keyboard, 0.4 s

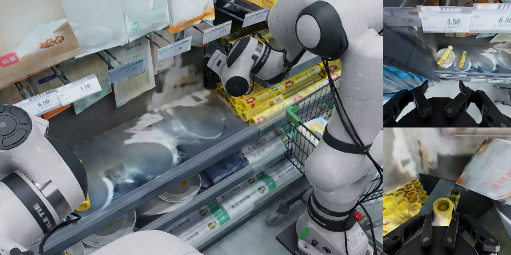R 143 790 1243, 3 30 95, -22 -93 30, 46. L -359 641 502, -32 86 39, 78 1 63, 89. Camera 1052, 0 68 73, 100 0 0

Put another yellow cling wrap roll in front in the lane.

R> a4 f1 w5 i1 j1 z19
